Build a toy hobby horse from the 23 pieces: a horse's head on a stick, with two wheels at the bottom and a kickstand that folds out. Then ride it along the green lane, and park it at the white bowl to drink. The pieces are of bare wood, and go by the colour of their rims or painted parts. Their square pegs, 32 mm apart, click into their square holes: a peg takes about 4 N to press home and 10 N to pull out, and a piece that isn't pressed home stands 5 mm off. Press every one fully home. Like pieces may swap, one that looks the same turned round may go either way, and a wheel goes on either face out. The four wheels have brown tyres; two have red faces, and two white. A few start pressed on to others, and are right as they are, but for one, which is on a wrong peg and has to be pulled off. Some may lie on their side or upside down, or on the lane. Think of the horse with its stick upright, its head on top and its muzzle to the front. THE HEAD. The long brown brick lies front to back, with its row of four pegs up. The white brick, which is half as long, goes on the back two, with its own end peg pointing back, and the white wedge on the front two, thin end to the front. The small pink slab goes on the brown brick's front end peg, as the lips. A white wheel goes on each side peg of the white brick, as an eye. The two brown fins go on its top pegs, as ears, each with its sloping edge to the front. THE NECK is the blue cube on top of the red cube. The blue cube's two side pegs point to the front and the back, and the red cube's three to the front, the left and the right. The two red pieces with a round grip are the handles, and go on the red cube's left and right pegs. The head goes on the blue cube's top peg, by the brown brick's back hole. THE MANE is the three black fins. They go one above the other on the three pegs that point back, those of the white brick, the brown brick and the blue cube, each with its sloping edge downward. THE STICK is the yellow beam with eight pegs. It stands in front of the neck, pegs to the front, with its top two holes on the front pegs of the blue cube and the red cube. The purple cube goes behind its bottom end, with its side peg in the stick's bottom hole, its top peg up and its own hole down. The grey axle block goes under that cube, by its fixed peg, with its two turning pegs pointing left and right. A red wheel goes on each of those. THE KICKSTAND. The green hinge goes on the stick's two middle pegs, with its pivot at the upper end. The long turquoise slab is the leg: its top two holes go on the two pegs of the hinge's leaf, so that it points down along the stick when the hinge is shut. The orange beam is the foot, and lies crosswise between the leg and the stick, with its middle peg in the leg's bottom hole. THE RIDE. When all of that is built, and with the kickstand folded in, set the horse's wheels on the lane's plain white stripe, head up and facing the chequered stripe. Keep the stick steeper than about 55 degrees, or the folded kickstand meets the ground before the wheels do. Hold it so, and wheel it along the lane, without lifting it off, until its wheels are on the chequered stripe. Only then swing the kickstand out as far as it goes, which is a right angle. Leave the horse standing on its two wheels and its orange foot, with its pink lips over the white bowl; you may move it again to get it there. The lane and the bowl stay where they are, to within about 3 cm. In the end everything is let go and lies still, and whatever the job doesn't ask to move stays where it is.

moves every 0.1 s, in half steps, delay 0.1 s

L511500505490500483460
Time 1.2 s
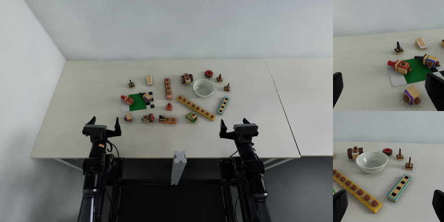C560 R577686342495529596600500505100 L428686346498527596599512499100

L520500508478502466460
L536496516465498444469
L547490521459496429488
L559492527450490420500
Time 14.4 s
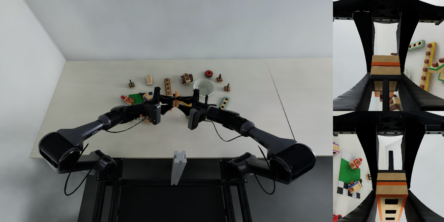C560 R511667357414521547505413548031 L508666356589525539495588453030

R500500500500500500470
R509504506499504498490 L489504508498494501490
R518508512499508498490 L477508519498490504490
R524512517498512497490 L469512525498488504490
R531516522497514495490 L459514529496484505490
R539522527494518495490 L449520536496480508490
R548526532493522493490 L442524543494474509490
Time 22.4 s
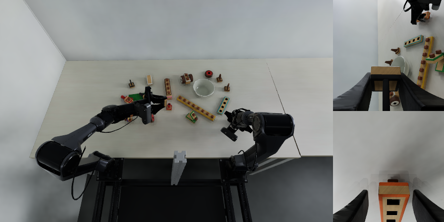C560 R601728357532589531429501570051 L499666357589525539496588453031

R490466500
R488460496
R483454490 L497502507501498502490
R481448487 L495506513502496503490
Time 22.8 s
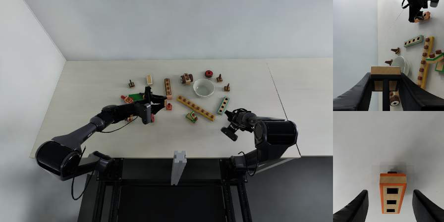C560 R599722356532589532429500570051 L499666357589525539496588453031

R483456490 L472528547507482517490
R488468496 L452552578514472530490
R492480506 L428574603517464544490
R495484511 L411586613518460553490
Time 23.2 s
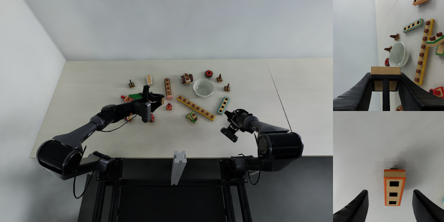C560 R597718353533589531429501571051 L492673366579534551489590457031

R496486512506498501500 L396588606514460558490
R498486514506498501500 L385590597510462562490
R498486514506498501500 L376590581505468565490
R498486514506498501500 L369592568500470569490
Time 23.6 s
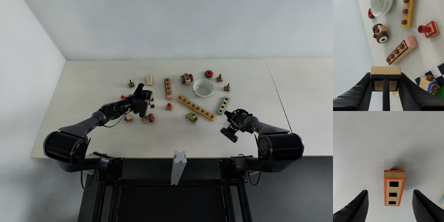C560 R597718353532589531429501570051 L473689381551554567466584458031

R498490511 L363592548492474572490
R499494506 L358592535487478571490
L352588517479480571490
L351588501473486573490
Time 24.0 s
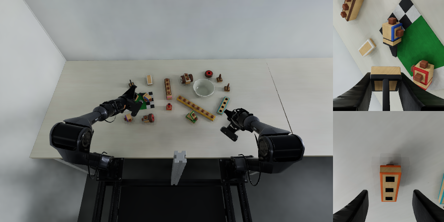C560 R596716354532589533428500570051 L450704386516572568444563446031

L351582481465490572490
L351578466459494571490
L361572449452496564490
L370568438448496559490
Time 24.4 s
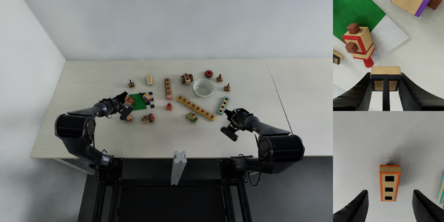C560 R596716354532589533428500570051 L426717381482584550430525433031

L413560454462500539490
L450556471476500522490
L481544491490502510490
L493538497496502505490
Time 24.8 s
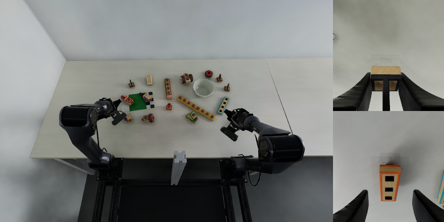C560 R596716354532589533428500570051 L414726375467587536429502430031

L499530498
L502524499
L503520498
L502518496496504501490
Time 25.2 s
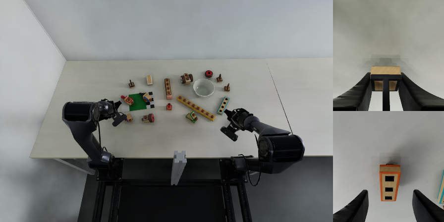C560 R596716354532589533428500570051 L414729375466587536429502429031

L504518495496504501490
L504518495496504501490
L502514496
L503512498496504501490
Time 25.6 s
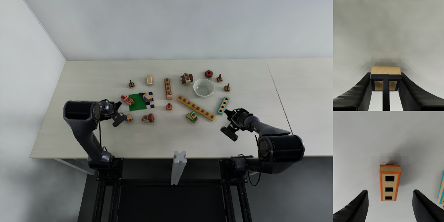C560 R596716354532589533428500570051 L414730375466587536429501429031

L502510496496504501490
L502508496497504500490
L503508498
L503508498
L502506496
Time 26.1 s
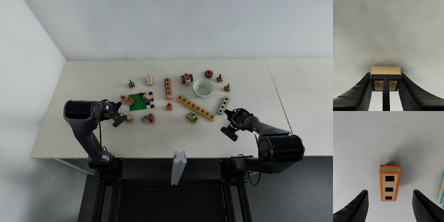C560 R596716354532589533428500570051 L414731375467587536428501430031

L500504497
hold
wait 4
L500502497498502501522
L500502497498502501522
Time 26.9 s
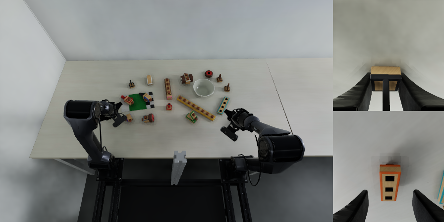C560 R596716354532589533428500570051 L414731375467587536428501431034

L499502498498500501518
hold
hold
hold
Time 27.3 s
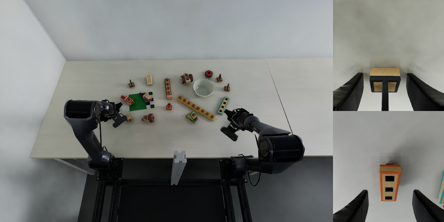C560 R596716354532589533428500570051 L414731375467588535427500431051

hold
L502490499
L504482499503498500500
L510470493
L513458491
